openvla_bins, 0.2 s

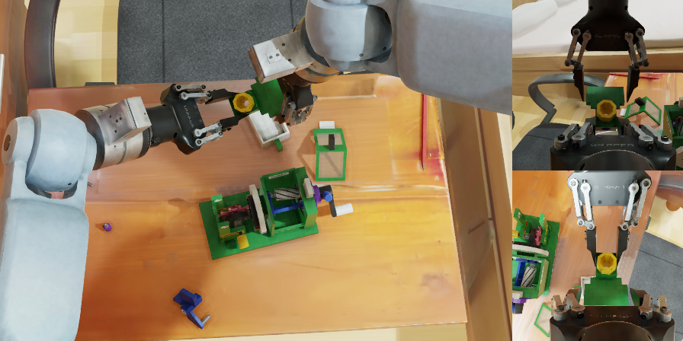R 18 -107 1022, -27 16 95, -36 -93 6, 70. L -24 -92 1020, 72 -23 65, 35 93 -6, 30. Camera 1099, 0 -31 -95

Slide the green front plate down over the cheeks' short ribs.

128 128 128 128 130 128 177 128 128 128 128 128 128 48
